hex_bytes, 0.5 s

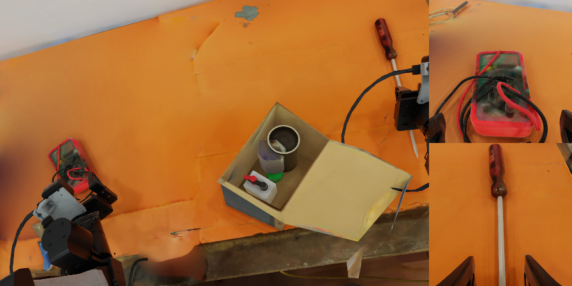R 257 661 312, -4 59 81, 100 0 6, 39. L -439 646 139, -55 32 77, 82 0 58, 89. Camera 713, -19 93 32, 98 20 0

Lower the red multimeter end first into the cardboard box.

8008008008008008009B67A67FE8A78167F180114B
